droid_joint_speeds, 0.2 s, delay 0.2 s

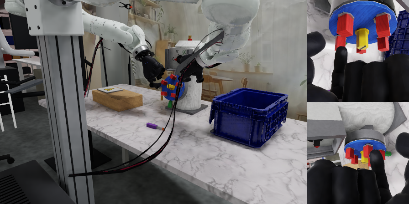R joints -21 -26 -2 -93 -114 -6 -46, 482 -175 201, 60 6 -80, 2 -100 -5, 28, tips -17 -138 197, -5 -168 191, -30 -138 94, -13 -136 83, 2 -128 80. L joints 9 -55 12 -94 110 -36 22, 470 22 168, 63 25 -73, -11 -91 -40, 25, tips -32 150 185, -21 172 181, -29 139 86, -18 136 76, 1 130 70. Camera -291 -662 371, 70 65 -29, 68 -73 0

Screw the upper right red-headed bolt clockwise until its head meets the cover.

[-0.27, -0.31, -0.02, -0.08, 0.01, 0.33, 0.56, 0.67, 0.000, 0.000, 0.000, 0.000, 0.000, 0.000, 0.000, 0.000, 0.000, 0.000, 0.000, 0.000, 0.000, 0.000, 0.000, 0.47, 0.70, -0.07, -0.02, -0.16, 1.10, 0.40, 0.70, 0.000, 0.000, 0.000, 0.000, 0.000, 0.000, 0.000, 0.000, 0.000, 0.000, 0.000, 0.000, 0.000, 0.000, 0.000]
